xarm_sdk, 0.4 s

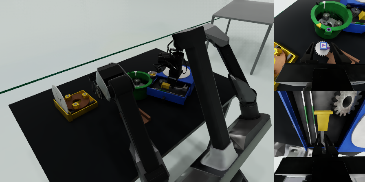R 305 -132 93, 3 0 -100, 37 -93 1, 10. L 444 135 112, 43 -73 -53, -86 -50 0, 50. Camera -218 593 694, 61 -53 -59, -66 -75 0
right.set_servo_cartesian([304.6, -132.4, 93.4, 179.5, -1.7, 21.5])
right.set_gripper_position(89)
left.set_servo_cartesian([444.3, 134.8, 111.9, -179.6, -57.7, -60.1])
left.set_gripper_position(456)

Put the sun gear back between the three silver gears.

right.set_servo_cartesian([305.0, -134.5, 76.4, 179.5, -1.4, 22.0])
right.set_gripper_position(0)
left.set_servo_cartesian([444.8, 130.9, 100.1, -180.0, -57.8, -60.0])
left.set_gripper_position(462)
